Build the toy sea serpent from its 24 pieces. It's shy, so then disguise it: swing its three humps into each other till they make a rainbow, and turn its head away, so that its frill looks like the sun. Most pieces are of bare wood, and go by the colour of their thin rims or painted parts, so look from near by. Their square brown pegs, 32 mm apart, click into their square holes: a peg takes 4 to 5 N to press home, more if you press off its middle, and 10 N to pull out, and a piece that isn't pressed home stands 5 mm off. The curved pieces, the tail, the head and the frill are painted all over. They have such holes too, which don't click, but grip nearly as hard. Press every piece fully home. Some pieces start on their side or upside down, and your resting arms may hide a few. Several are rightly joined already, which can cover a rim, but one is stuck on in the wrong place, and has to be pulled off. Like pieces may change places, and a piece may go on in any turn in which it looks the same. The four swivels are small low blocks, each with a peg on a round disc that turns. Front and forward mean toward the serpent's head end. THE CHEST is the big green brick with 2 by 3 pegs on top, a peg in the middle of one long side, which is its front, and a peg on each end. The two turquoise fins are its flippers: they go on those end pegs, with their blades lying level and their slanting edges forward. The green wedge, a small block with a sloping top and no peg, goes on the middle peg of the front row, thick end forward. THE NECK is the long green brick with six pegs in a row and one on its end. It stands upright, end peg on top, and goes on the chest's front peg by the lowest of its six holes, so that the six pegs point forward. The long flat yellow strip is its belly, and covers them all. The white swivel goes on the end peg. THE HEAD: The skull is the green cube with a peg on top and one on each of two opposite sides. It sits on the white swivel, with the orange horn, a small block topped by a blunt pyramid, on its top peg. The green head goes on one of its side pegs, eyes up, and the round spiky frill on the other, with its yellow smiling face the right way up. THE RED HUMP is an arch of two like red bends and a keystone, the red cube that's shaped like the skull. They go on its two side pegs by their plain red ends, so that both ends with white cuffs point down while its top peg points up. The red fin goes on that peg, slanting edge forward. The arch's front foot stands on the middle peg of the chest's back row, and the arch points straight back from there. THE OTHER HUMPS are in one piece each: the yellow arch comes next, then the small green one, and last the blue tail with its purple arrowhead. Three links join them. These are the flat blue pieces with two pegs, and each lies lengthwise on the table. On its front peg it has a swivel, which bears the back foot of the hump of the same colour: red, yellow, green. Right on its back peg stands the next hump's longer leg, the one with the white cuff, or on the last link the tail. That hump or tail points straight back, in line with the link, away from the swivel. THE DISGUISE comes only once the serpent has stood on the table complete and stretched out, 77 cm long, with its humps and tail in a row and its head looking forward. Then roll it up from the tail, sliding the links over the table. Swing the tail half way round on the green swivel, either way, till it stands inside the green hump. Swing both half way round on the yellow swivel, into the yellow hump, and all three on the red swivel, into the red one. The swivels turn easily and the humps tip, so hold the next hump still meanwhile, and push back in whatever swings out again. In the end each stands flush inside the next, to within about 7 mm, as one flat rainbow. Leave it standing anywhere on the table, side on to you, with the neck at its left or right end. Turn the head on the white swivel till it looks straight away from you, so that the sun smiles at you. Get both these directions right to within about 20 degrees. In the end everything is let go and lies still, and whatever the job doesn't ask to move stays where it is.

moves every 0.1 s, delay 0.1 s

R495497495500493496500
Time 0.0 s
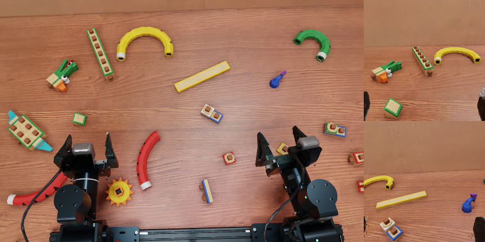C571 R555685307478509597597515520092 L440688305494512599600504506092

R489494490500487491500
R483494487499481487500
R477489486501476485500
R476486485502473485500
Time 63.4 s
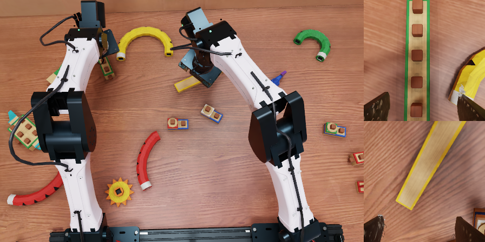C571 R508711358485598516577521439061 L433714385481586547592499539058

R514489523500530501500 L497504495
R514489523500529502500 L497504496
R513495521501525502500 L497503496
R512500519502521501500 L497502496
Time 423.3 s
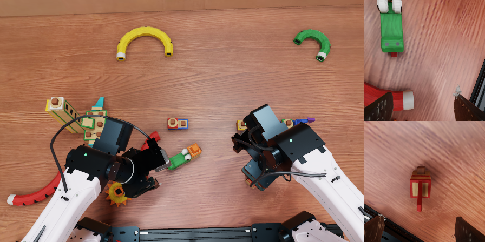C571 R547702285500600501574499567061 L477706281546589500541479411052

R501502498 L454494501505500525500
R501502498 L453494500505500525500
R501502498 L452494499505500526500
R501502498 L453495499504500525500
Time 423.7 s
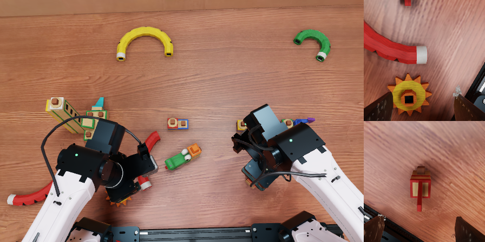C571 R547702285500600501574499567061 L462706278519598499546490412052

R502502498 L465494502504500519500
R501502499 L477503502503500513500
L485510500502501508500
L488515495500501505500
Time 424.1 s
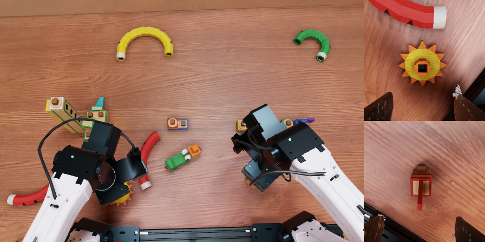C571 R547702285500600500574500567061 L455707277505600500547498412052

L490517493499500504500
L492514495499500503500
L494511496499500503500
L494510496
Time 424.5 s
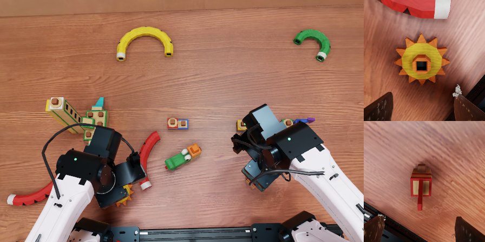C571 R547702285501600499574500567061 L453712275501600498547498412052

L495510496
L495507497
L496502500
L497498504502500501500
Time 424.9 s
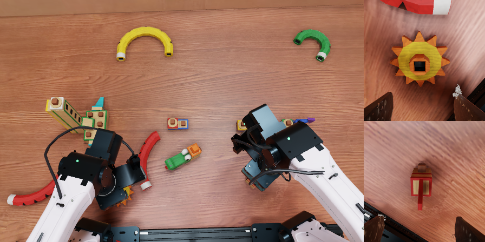C571 R547702284501600499574500567061 L452714274500600497547497412052

L498497504
L498497504
L498497504
L498497504
L498497504
L498497504
L499497504
L499497504
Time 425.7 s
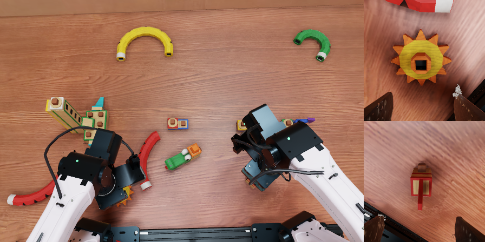C571 R547702284501600499574500567061 L452714274499600498547498412052

L500497503
L500497503
L500498503
L500497503
L500497503
L500498503
L501498503
L501497503
L501508502
L501518500500500500500
L500527495
L499531489495499501500
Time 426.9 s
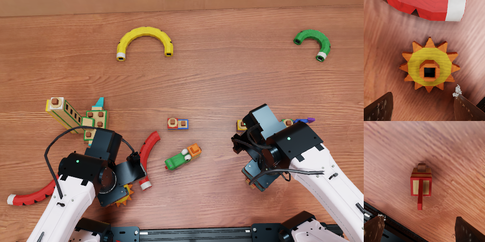C571 R547702284501600499574500567061 L452718277500600501547501412052

L499522490495499501500
L499519491496499501500
L500519492497499501500
L499519491497499501500
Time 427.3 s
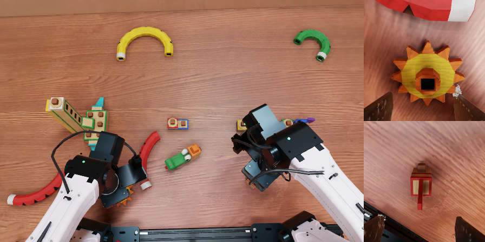C571 R547702284501600499574500567061 L452723277500600501547500412052

L499515490496499501500
L499513491497499501500
L499513492497499501500
L499513492497500501500
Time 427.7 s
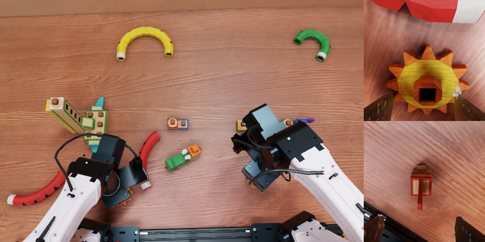C571 R547702284501600499574500567061 L452727276500600501548500412052

L499512492497500501500
L500511492
L500508493498500500500
L500505494
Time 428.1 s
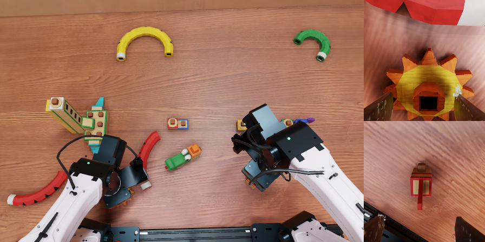C571 R547702284501600499574500567061 L452729277500600501548501412052

L500504494
L500504494
L500504494
L500504494
L500504494
L501504494
L500504494
L500503496
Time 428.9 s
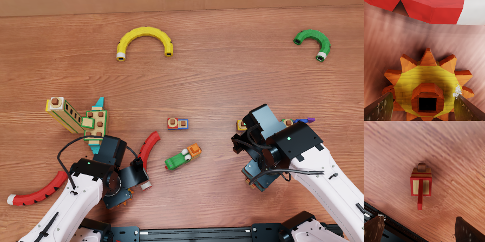C571 R547702284501600499574500567061 L452729276500600500548500412052

L501502496
L501502497
L501502497
L501502497
L501502497
L501502497
L500502497
L500501498
hold
L501500499501499500460
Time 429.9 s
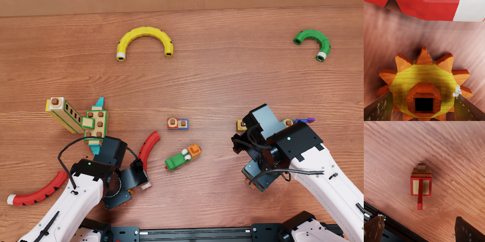C571 R547702284501600499574500567061 L452730275499600499548499412052

L501500499501499500460
L500500500501499500469
L500499500501499500476
L500499500501500500476
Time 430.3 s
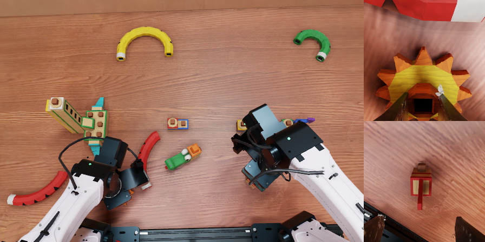C571 R547702284501600499574500567061 L452730275499600499548499412026

L500499500501500500476
hold
hold
hold
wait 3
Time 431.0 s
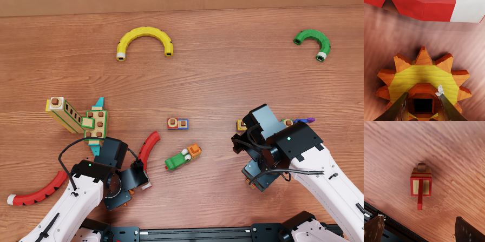C571 R547702284501600499574500567061 L452730275500600500548500412026

hold
hold
R498497504499502503531 L501488504501500499490
R496494507497504506531 L502476508503500499490
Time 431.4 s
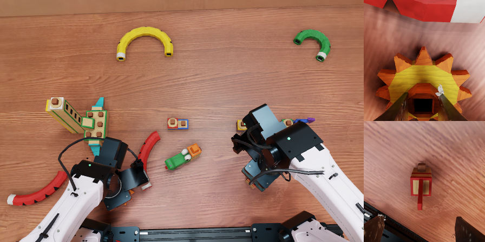C571 R548702285501600499575500567076 L452730275500600500548500412026

R493491510496505508516 L504465515506500498490
R491490510496504510500 L506459524509500497490
R489489510494505513500 L512457524509500492490
R489488510493507515500 L517457522508501487490
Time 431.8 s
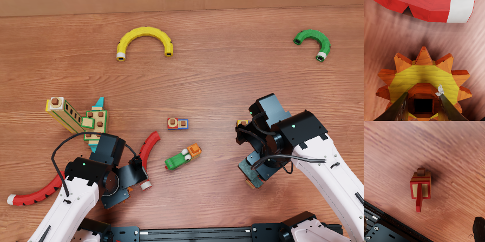C571 R547700288493600494580509559091 L453719278501600504548503412026

R488490508494505514500 L518464519507501486490
R487490508493506516500 L523468520507502482490
R486488509491507518500 L528470521507503478490
R485486512490509520500 L533469523507504474490
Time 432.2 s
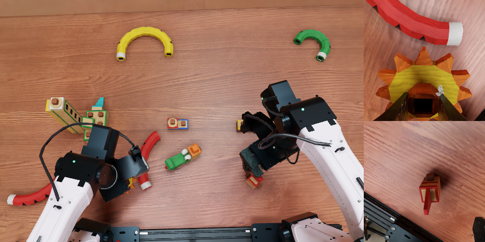C571 R546697291481597487584522550091 L457712282513599509549501413026

R484485513491509521500 L536467525508505472490
R483485514491510522500 L538467526508505471490
R483484514491510522500 L539467526507505470490
R482484514491510522500 L539465526507505470490
